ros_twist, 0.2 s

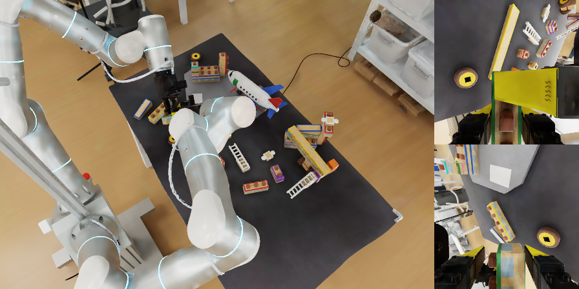R 504 114 152, -24 71 -66, -25 -71 -66, 57. L 463 109 160, -25 -71 -66, 23 -71 67, 31. Camera 181 -611 1260, 28 41 -87, 83 -56 0

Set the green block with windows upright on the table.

right_twist: {linear: {x: 0.021, y: -0.068, z: 0.063}, angular: {x: 0.00, y: 0.00, z: 0.00}}
right_gripper: {position: 0.059}
left_twist: {linear: {x: 0.006, y: 0.004, z: 0.001}, angular: {x: 0.00, y: 0.00, z: 0.01}}
left_gripper: {position: 0.000}
